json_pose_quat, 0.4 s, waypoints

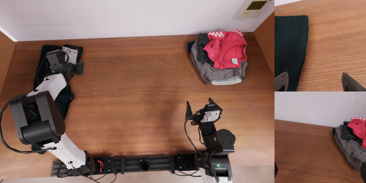R 243 -244 180, 99 6 -13, 8 -99 11, 91. L 518 341 92, 73 -3 -69, -16 -98 -13, 61. Camera 71 28 797, 35 -1 -94, -4 -100 0
{"right": {"position": [0.243, -0.244, 0.180], "rotation": [0.017, 0.748, 0.068, 0.660], "gripper": 0.091}, "left": {"position": [0.518, 0.341, 0.092], "rotation": [0.025, -0.913, 0.101, -0.395], "gripper": 0.061}}

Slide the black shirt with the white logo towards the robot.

{"left": {"position": [0.583, 0.371, 0.085], "rotation": [0.051, -0.926, 0.110, -0.357], "gripper": 0.055}}
